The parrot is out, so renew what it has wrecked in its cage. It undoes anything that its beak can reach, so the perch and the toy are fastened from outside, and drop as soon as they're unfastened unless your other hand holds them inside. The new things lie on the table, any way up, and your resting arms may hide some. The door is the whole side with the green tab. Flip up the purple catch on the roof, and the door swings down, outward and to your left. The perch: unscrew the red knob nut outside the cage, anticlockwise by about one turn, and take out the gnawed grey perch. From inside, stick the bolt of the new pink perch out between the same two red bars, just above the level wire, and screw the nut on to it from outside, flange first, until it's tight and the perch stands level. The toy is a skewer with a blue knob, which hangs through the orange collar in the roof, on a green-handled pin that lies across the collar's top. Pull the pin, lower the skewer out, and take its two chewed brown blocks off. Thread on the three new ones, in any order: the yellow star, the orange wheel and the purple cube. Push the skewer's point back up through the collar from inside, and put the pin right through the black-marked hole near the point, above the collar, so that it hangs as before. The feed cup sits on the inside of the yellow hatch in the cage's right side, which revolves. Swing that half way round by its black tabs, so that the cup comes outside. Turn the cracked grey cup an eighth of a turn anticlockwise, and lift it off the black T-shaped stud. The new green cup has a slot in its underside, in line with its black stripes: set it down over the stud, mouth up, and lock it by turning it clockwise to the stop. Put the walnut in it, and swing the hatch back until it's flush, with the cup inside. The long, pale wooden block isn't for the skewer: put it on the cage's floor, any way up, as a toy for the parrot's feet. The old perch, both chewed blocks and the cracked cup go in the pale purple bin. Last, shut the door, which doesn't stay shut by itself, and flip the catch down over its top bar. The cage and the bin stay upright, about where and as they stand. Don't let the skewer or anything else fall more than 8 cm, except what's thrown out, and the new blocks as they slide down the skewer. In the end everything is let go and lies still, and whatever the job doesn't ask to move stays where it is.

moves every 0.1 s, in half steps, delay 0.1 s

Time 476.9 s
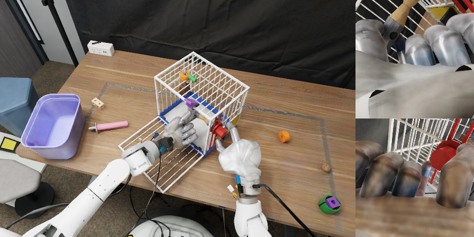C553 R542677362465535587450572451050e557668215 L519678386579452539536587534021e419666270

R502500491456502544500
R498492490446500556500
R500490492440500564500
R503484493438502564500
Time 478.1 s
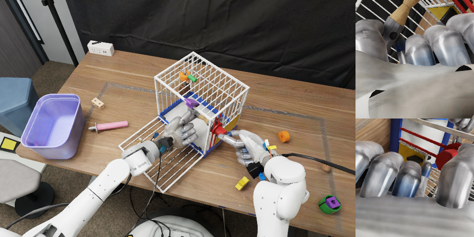C553 R542678360413533535453424455050e549670236 L519678386579452539536587534021e419666270

R503494505
hold
hold
hold
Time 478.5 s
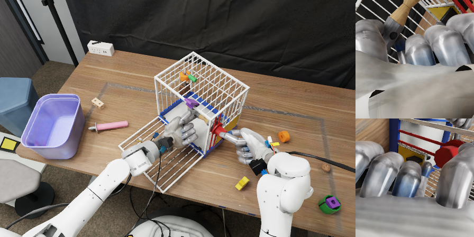C553 R542677360412532535454424455050e551670239 L519678386579452539536587534021e419666270

hold
R495500505500500500496
R492500510
R488500513500500500493
R489500515500500500494
R491500508500500500464
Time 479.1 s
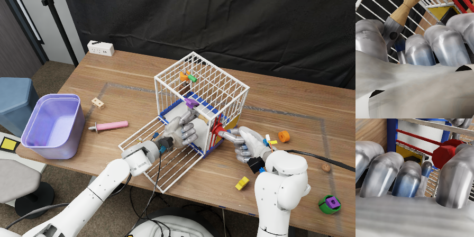C553 R541677362412532535454423455043e550670240 L519678386579452539536587534021e419666270

R496500503500500500466
R500500500500500500482
R500500500500500500482
R500500500500500500482
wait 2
R500500500508500490490
R500500500517500482490
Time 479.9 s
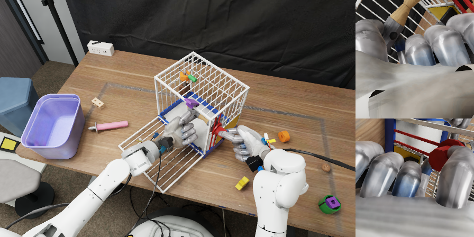C553 R541677363413534536452426453028e548670238 L519678386579452539536587534021e419666270

R497504496528500470490
R499504496539500459490
R496506493547500451490
R496508491552500446490
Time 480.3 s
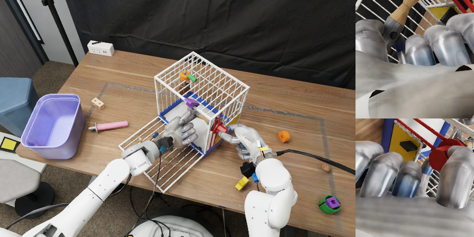C553 R542676364425545548435458437028e544670224 L518678386579452539536587534021e419666270

R494510489554498444490
R491514488554496444490
R492514489552498444490
R490516492552498444490
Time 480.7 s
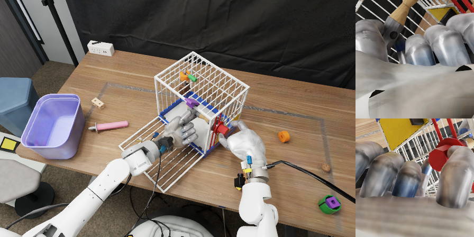C553 R543676363446549568428516432028e547668210 L519678386579452539536587534021e419666270

R489516494547496449490
R489514496540496455490
R494510499528498470490
R492510502518498480490
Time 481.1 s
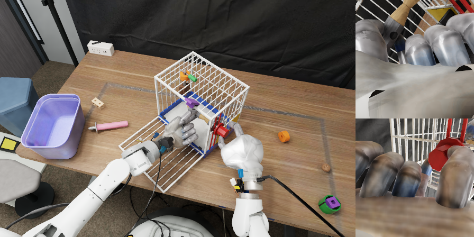C553 R542676363461541582440557443028e554668211 L519678386579452538536587534021e419666270

R492508502508498490520
R494506499502498498520
R496504499500498500515
hold
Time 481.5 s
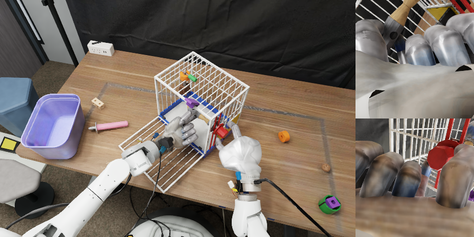C553 R542677363462540584443561445043e555668213 L519678386579452539536587534021e419666270

hold
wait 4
R503500495495500505508
R506500491488500511508
R506500491474500524500
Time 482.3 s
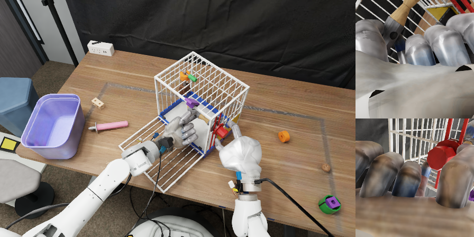C553 R542677362460541582441557442050e554668211 L519678386579452539536587534021e419666270

R507500492463500536500
R503494493453500549500
R503490495446502556500
R503486495443502561500e464506514
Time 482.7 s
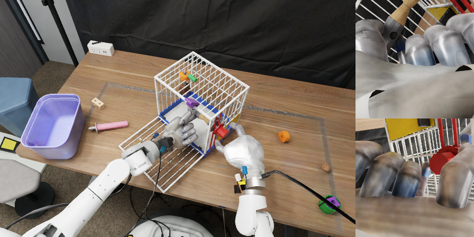C553 R542680361443551565430511430050e549667209 L519678386579452539536587534021e419666270

R504482497443502561500e475514546
R504478501445502558500
R506474507445504560500
R506476509454504553500
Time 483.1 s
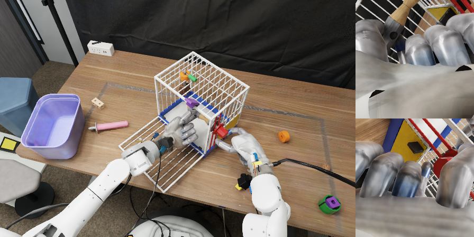C553 R541681359422545543438450440050e546669221 L519678386579452539536587534021e419666270

R507474513462502545500
R506482509474502530500
R510488508482502520500
R503496504490500510500
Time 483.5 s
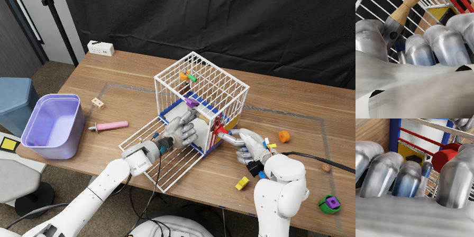C553 R542678360412533535453425454050e551670237 L519678386579452539536587534021e419666270

R505498503
hold
hold
hold
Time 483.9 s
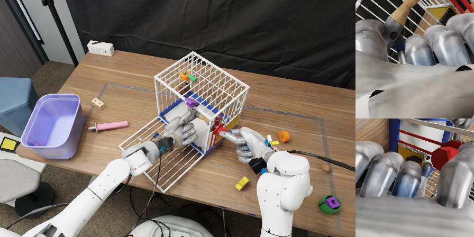C553 R542677361412533535454424455050e553670240 L519678386579452539536587534021e419666270

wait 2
R497500507500500500490
R493500514500498500490
R494498511500498500462
R497498505500500500466
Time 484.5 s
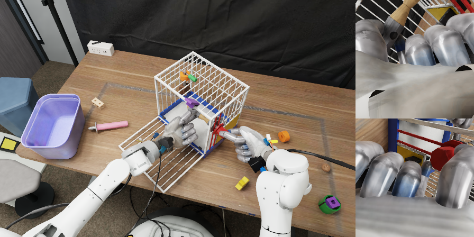C553 R542677362412533534454423455028e553670241 L519678386579452539536587534021e419666270

R498498500500500500482
R498498500500500500482
R498498500500500500482
hold
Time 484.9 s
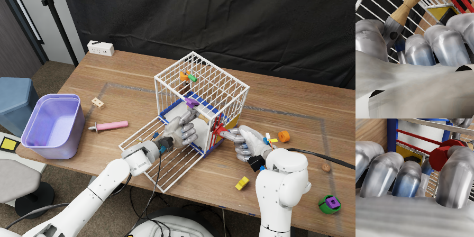C553 R542677363412533535454423455028e552670240 L519678386579452539536587534021e419666270

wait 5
R500500500511500492490
R500500500521500481490
R499504496534500466490
R499504494544500454490
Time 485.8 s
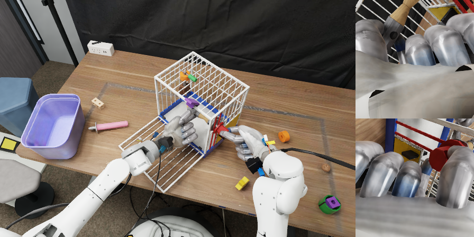C553 R542676364417540540444438445028e549670232 L518678386579452539536587535021e419666270

R496508491552500446490
R496510491556498443490
R493516487555498442490
R493518487555498442490
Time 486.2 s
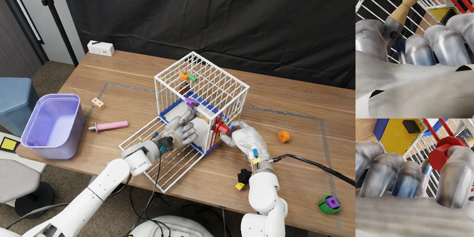C553 R543675364437550560428493431028e547669214 L519678386579452539536587534021e419666270

R492520489555498442490
R492520491555496442490
R492520493554496444490
R496516499554498444490
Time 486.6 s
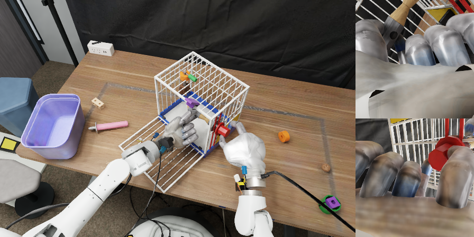C553 R543675362458543580439552440028e554667211 L519678385579452538536587534021e419666270

R498514500544498454490
R498514502532498467490
R502512498517498482490
R505512495507500492490
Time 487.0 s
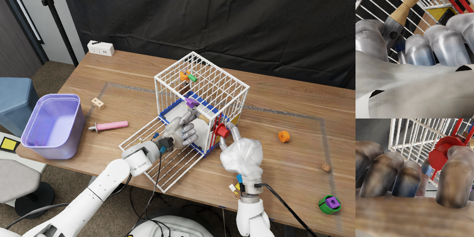C553 R543676362467530589456579457028e560668218 L519679386579452539536587534021e419666270

R505508495 L500496500
R504508497 L500496500
R502508498 L500496500
R502508498 L500496500
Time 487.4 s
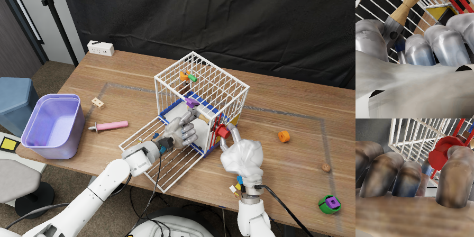C553 R543676362468529590457580458028e560668219 L519679386579452539536587534021e419666270

R502508498
R502506500
R500506500
R500506500
R500504500
R500504500
hold
R510502490
R518502480
R513488465
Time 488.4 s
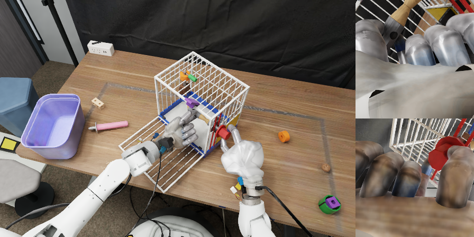C553 R545678360468531590457580457028e561667217 L519678386579452539536587534021e419666270

R503472456
R495460454 L490502510
R493460458 L480500521
R495472475 L466502534
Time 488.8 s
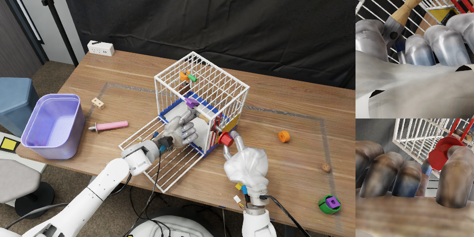C553 R544674352468532589458580457028e562666210 L517677387578451539537586534021e418666271

R500482490 L458506543
R502486500 L447506511
R502486502e488502500 L442504475
R502486502e485504499 L432510437
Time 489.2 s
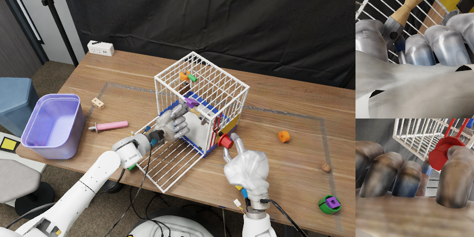C553 R544673350468531589458580457028e561665207 L508676390578451538537586535021e412664270

R504486501 L422516418
R500490500 L416518438503502505490
R498494500 L417518462508504511490
L394514502517508521490
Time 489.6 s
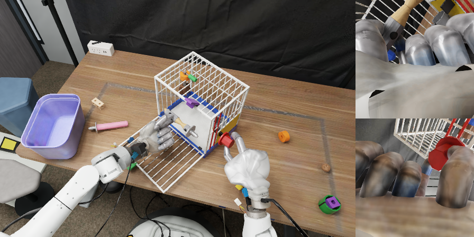C553 R544672351468530590457580458028e560665207 L493676378580451535536585537021e399660261

L377510528525514530490
L362504551522516538490
L362496561519516541490
L362482563513514542490
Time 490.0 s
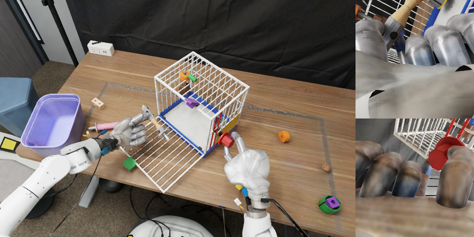C553 R544672351468530590457580458028e559665207 L470676385592465518523585547021e386648267

L362476561505512544490
Re487502499 L366472552501510545490
Re485502499 L369468550499506543490
L385470538496504538490
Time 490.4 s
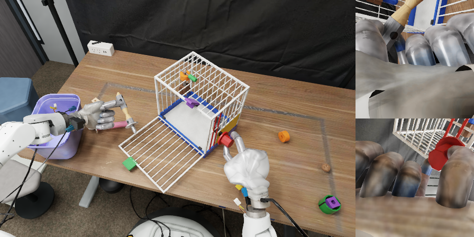C553 R544671351468530590457580458028e559666207 L445672394599493509502589546021e375631277

L394472530493502534490
L401476525492502532490
L400478521492500530490
L391480517490498533490e497454525
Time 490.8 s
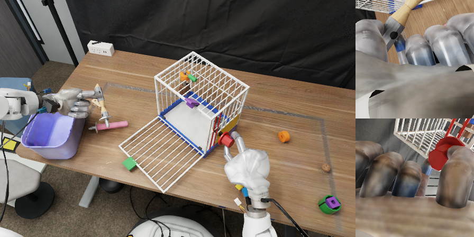C553 R544672351468530590457580458028e558666207 L426668398599515507484590541021e372617283

L380482515489496537490e499458525
L384484514490494533490
L387490509492496532490
L394512502492496532490
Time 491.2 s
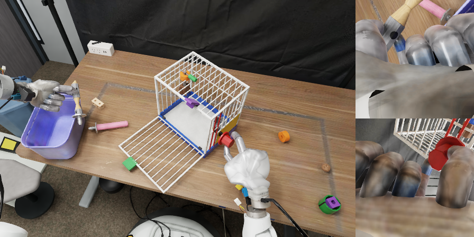C553 R544672351468530590457580458028e557666207 L403667399592539506461585535021e371610287

Re487502499 L403526498492496532490e502494508
Re487502499 L417544495494496530490e503512504
L436556495497496523490
L451554492498496519490
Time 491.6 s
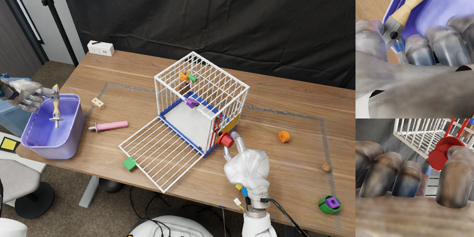C553 R544672351468530590457580458028e556666207 L387673399581558506443576532020e372608289

L459552490495496515490
L478532492496498509528
L491512498498500502528e502514500
L494502499500500502521e502512498
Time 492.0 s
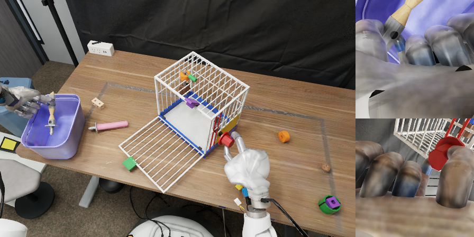C553 R544672351468530590457580458028e556666207 L382679398577564506438572530040e372609289

L500504498
L497506496
L494504499
L496504499
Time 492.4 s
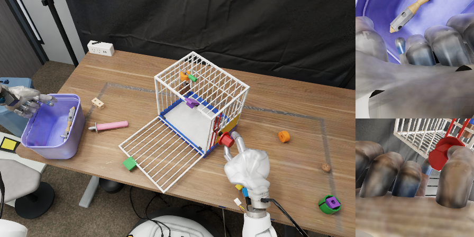C553 R544672351468530590457580458028e556666207 L382680398577564506438572530043e372611288

L496502499
hold
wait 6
L500480500
L500458500
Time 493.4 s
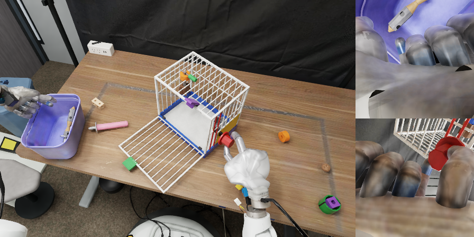C553 R544672351468530590457580458028e556666207 L381680397577564506437573529043e372610289

L516450509502506508500
L532452516501514514500
L574476519502532528500
L601492524505544542500e521512541
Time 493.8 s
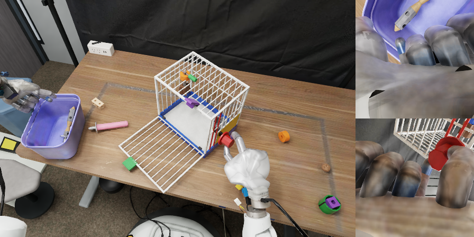C553 R544672351468530590457580458028e556666207 L385673400568573499431564535043e373608292

L620508518504548540500e525520540
L621520512505548536500
L603532505505546536506
L596540498503544536506
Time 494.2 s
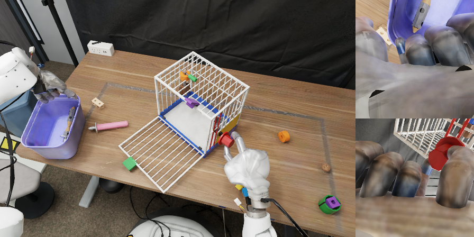C553 R544672351468530590457580458028e556666207 L404676403540590485431541560045e377611299

L594554493503546536506
L598564492504548538500
L601582485505552544506
L609596481504558548505
